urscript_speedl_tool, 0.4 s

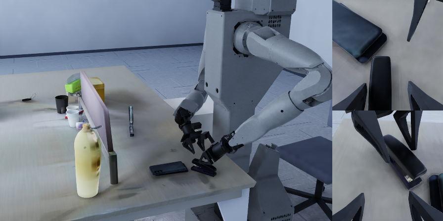R 158 821 1678, 38 55 -75, -90 2 -44, 55. L 175 826 1594, -61 67 43, 57 -1 82, 50. Camera 887, 0 34 94, 100 0 0

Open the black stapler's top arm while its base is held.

speedl(in_tool([0.000, 0.000, 0.000, 0.00, 0.00, 0.00]), a=5) # right
rq_move(95) # right
speedl(in_tool([-0.008, 0.000, 0.047, 0.01, 0.00, -0.04]), a=5) # left
rq_move(114) # left
